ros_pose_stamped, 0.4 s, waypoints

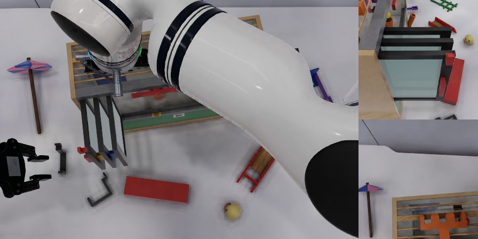R 417 97 302, 28 13 -95, 13 -99 -10, 29. L 283 240 191, 13 -56 -82, -98 -19 -3, 26. Camera 156 4 868, 30 0 -96, -1 -100 0
right_pose: {position: {x: 0.4170, y: 0.0966, z: 0.3022}, orientation: {x: -0.986, y: -0.057, z: -0.148, w: 0.058}}
right_gripper: {position: 0.0288}
left_pose: {position: {x: 0.2831, y: 0.2400, z: 0.1914}, orientation: {x: 0.733, y: -0.610, z: 0.242, w: 0.180}}
left_gripper: {position: 0.0256}

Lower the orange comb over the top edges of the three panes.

right_pose: {position: {x: 0.4142, y: 0.1049, z: 0.2922}, orientation: {x: -0.977, y: -0.070, z: -0.202, w: 0.022}}
right_gripper: {position: 0.0277}
left_pose: {position: {x: 0.2832, y: 0.2401, z: 0.1915}, orientation: {x: 0.733, y: -0.610, z: 0.242, w: 0.180}}
left_gripper: {position: 0.0257}
